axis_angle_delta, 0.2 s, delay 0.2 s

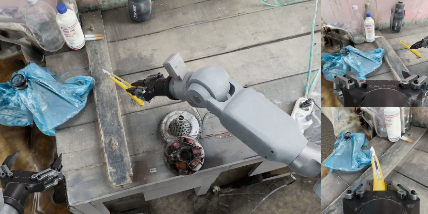R 613 66 99, 48 60 -64, 66 -73 -19, 26. L 421 310 218, 79 -25 -56, -30 -95 0, 101. Camera 111 87 1006, 42 -9 -90, -22 -98 0

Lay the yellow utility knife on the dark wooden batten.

right position: -2.2 4.7 -1.5; rotation: -0.27 0.60 -0.76 20.6; gripper: 0.0
